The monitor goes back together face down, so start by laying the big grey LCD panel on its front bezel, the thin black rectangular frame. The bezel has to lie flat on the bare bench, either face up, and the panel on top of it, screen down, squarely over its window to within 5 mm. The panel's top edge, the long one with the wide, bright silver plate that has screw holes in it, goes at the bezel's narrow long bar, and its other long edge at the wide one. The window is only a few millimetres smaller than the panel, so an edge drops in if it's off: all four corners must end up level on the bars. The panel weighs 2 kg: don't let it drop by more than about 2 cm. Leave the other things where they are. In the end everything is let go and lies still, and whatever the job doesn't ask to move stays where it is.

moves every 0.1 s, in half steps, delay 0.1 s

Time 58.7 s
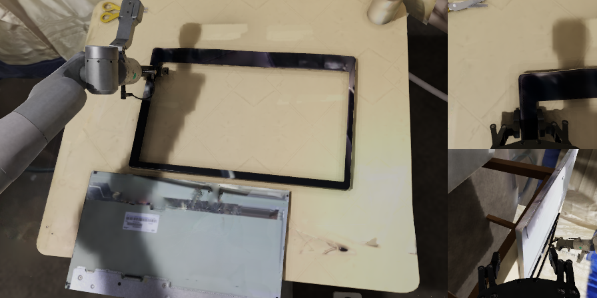C571 R502710235427546550450414507069e572603217 L429713370508588548599499486023e386627275

hold
R489506506500500500494
R482510513500500500494
R480510515500500502495
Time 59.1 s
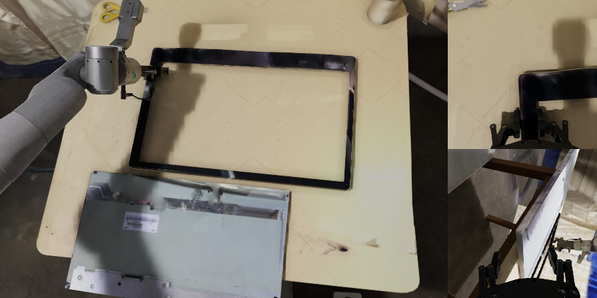C571 R500711235427546550450414507066e572604218 L429713370508588548599499486023e386627275

R484508515
R489506508
R493504507500500500489
R493506507500500500489
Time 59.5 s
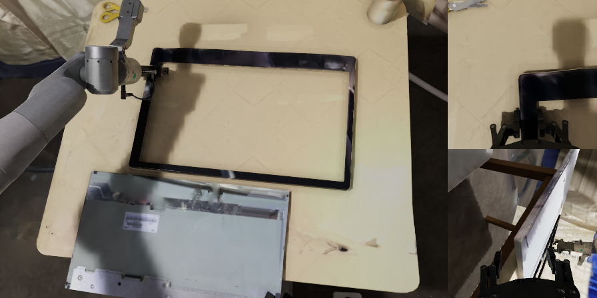C571 R497712237426546550451413507062e571607219 L429713370508588548599499486023e386627275

R491506509500500500493
R489506510
R491504507
R495502505500500500491
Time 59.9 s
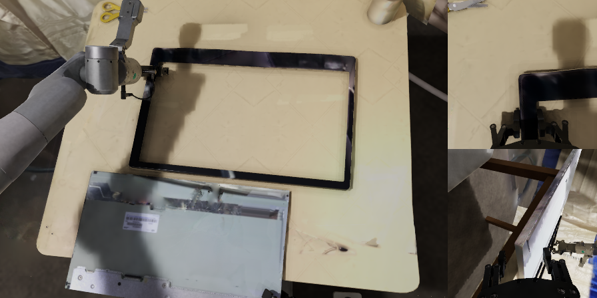C571 R496713238426546550451413507053e570608219 L429713370508588548599499486023e386627275

R497502505500500500491
R497500505500500500460
R499500504500500500460
R500498502500500500467
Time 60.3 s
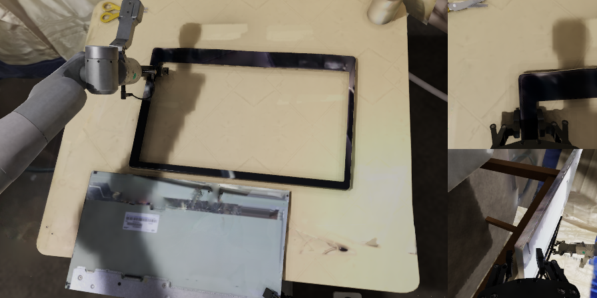C571 R495714239426546549450414507027e570608220 L429713370508588548599499486023e386627275

R500498502500500502480
R500498502500500502480
R500498502500500500480
hold
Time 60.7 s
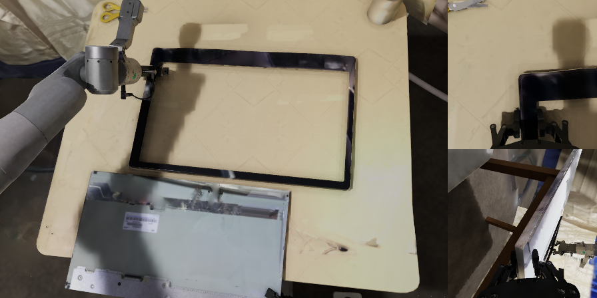C571 R495714239426546549451413507021e570608220 L429713370508588548599499486023e386627275

hold
hold
hold
R498490502
R498480500
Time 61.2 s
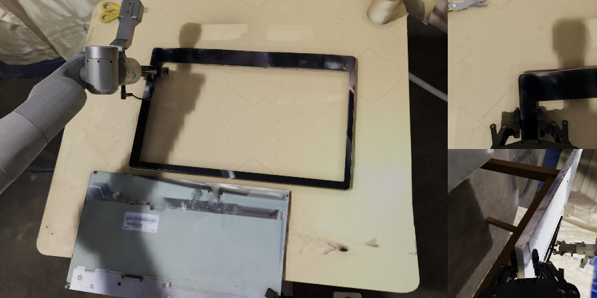C571 R495714239426546549450414507021e570607220 L429713370508588548599499486023e386627275

R501470504
R501464506
R501466510500496502490
R501468508
